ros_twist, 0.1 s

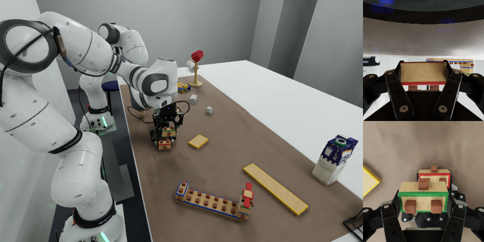R 337 -154 108, -1 0 -100, -98 18 1, 64. L 315 -149 19, -16 -90 -39, 99 -17 -2, 64. Camera 146 -903 647, 28 80 -53, 95 -33 0

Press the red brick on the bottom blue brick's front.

right_twist: {linear: {x: 0.009, y: 0.002, z: -0.004}, angular: {x: 0.01, y: -0.01, z: 0.03}}
right_gripper: {position: 0.024}
left_twist: {linear: {x: 0.001, y: -0.001, z: -0.004}, angular: {x: 0.00, y: -0.01, z: 0.03}}
left_gripper: {position: 0.024}
